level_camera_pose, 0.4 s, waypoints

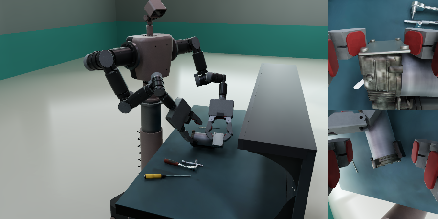R 181 726 1604, 49 74 46, -50 67 -54, 106. L 316 771 1570, -15 73 -66, -96 6 29, 35. Base. Camera 883, 0 34 94, 100 0 0
R545682651549574546450567446106 L579693643485573434404506529035 B500500500

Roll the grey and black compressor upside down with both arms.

L576691641477570433408506538002
